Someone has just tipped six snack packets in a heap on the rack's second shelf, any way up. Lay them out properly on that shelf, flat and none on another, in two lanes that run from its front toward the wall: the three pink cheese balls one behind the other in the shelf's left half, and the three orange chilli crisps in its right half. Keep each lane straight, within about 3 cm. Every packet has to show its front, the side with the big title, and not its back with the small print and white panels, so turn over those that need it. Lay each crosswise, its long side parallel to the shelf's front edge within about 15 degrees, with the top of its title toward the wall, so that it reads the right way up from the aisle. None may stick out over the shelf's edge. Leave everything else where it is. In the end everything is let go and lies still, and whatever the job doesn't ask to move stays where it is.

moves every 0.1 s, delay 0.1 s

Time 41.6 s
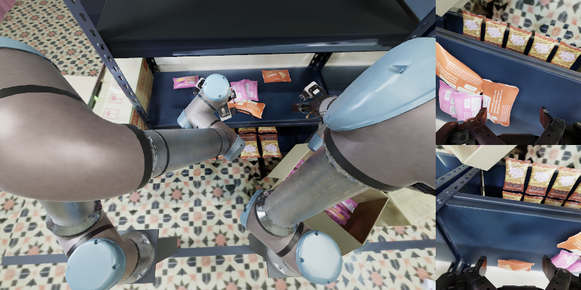C565 R597666382492573568402505483087 L508675388501587550405517474086

L520514515498510513500
L510511509499505507500
L505507504499503504500
L502504502
L501503501
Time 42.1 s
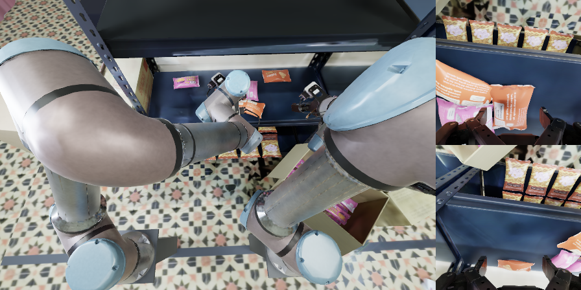C565 R597666382492573568402505483087 L515678393494587548401502485086

L501502500
hold
hold
hold
hold
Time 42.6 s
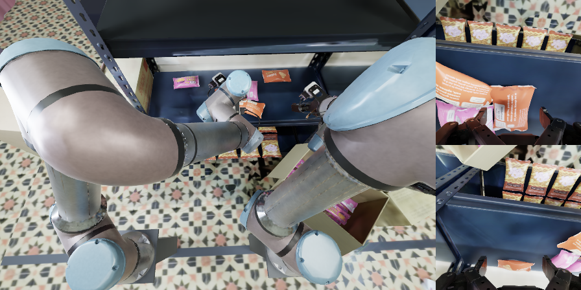C565 R597666382492573568402505483087 L515679393493588548401500485086

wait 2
L496501508500500501500
L493503515499500503500
L489506523499500505500
L487509529499500505500
L488513527499500504500
L491517523
L493517517
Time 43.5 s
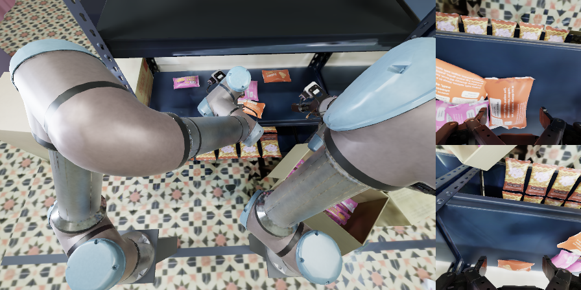C565 R597666382492573568402505483087 L513681399490588547401496486086

L495516513
L496511509
L496508506
L491504502
L486502500
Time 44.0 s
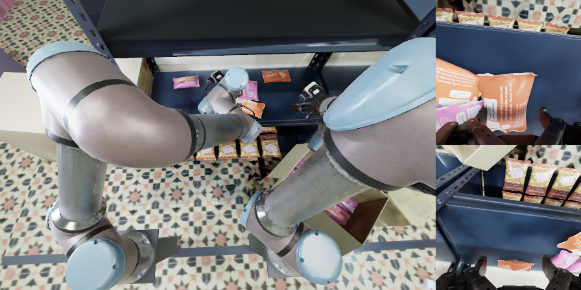C565 R597666382492573568402505483087 L511685403489588547401495485086

L481501498
L477500497
L480498498
L482498498
L490492496
